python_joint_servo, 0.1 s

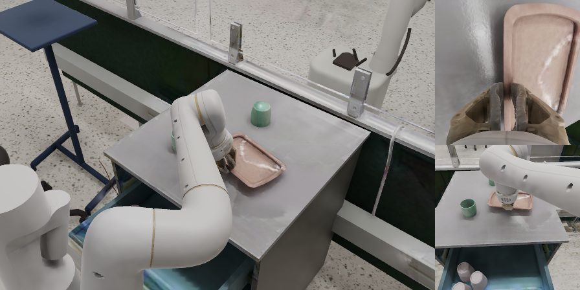R joints 0 13 48 78 -29 80 -33, 569 -25 42, 36 -6 -93, 92 -14 37, 10. Camera -105 -574 914, 56 49 -67, 66 -75 0
arm.servo_j([0.005, 0.224, 0.832, 1.368, -0.500, 1.398, -0.571])
arm.gripper.move(0.010)

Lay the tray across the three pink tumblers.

arm.servo_j([0.014, 0.201, 0.824, 1.336, -0.501, 1.427, -0.578])
arm.gripper.move(0.000)
